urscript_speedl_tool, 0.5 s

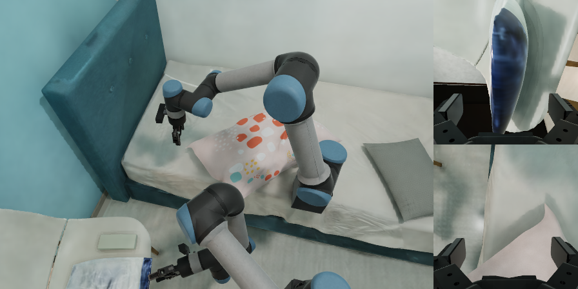R -170 1021 827, 0 100 0, 10 0 99, 85. L -250 1220 271, -94 17 -30, 13 98 14, 85. Camera 1679, 0 80 61, 100 0 0

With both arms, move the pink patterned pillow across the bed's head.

speedl(in_tool([0.000, -0.001, -0.043, 0.00, 0.00, 0.00]), a=5) # right
rq_move(0) # right
speedl(in_tool([0.004, -0.035, -0.043, 0.00, 0.00, 0.00]), a=5) # left
rq_move(1) # left
